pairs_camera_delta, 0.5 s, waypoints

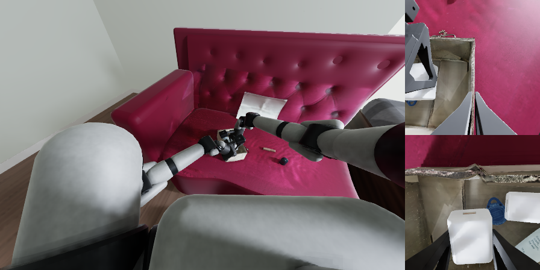R 194 72 752, -13 84 53, -17 -54 82, 42. L 180 108 670, 69 38 62, 22 70 -67, 3. Base. Camera 634, 0 -69 -72

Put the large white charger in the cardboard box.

R: position x=-1 y=+6 z=+4 rotation rx=-0.5 ry=-0.5 rz=-0.5 grip=+15 | L: position x=-2 y=+2 z=+1 rotation rx=+0.2 ry=-0.3 rz=+0.8 grip=-3 | base forward=+0 left=+0 turn_left=+0.0
